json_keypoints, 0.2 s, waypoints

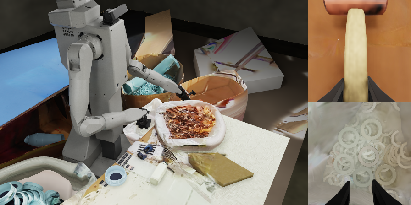R 259 85 -147, -7 39 -92, 99 12 -2, 29. L 482 626 -236, 44 34 -83, 63 -78 1, 30. Camera 886 -1454 1222, -28 78 -56, 94 34 0
{"right": {"points": [266.7, 38.7, -36.5, 234.2, 82.5, -146.2, 282.9, 88.4, -147.3]}, "left": {"points": [428.9, 585.0, -136.1, 497.8, 606.3, -235.3, 466.2, 645.7, -235.8]}}

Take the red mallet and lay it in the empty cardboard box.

{"right": {"points": [267.6, 48.3, -48.2, 233.3, 92.0, -157.5, 283.4, 98.2, -159.1]}, "left": {"points": [434.0, 598.7, -157.0, 492.0, 633.1, -256.8, 479.3, 648.6, -256.8]}}
